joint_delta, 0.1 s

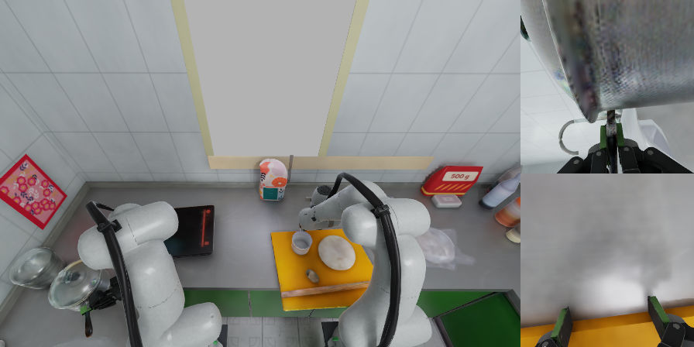R joints 6 23 1 -135 -1 158 7, 508 -235 5, 1 0 -100, 3 -100 0, 87. L joints 15 21 21 -154 94 99 -85, 111 721 138, -52 86 -2, 4 0 -100, 12. Camera -128 63 1135, 68 -2 -73, -2 -100 0

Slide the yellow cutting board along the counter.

R507486502472498508503499 L515553497533480508487489
